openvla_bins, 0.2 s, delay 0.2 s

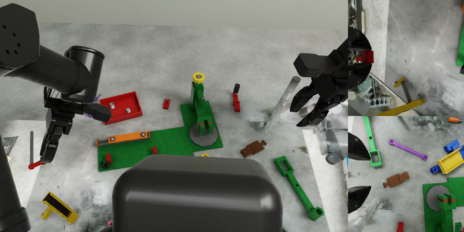R 347 2 767, -25 59 77, -12 -80 58, 44. L -372 115 801, -45 81 37, 38 55 -74, 22. Camera 833, 0 -59 -81

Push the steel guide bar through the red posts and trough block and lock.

128 128 128 128 128 128 109 126 126 124 121 155 132 24
